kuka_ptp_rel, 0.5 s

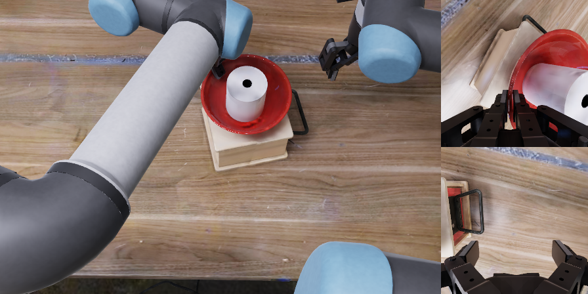R joints -192 -72 89 -107 -90 -25, 622 -246 203, 0 0 -100, 22 -98 0, 85. L joints -204 -55 70 -98 -115 24, 646 3 170, -28 -34 -90, -65 -62 44, 6. Camera 108 -8 1046, 40 0 -92, 0 -100 0

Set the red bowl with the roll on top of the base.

R: GRIP(84.9)
L: PTP_REL {A1 0.00, A2 0.16, A3 -0.21, A4 0.29, A5 0.00, A6 -0.02}
L: GRIP(32.0)
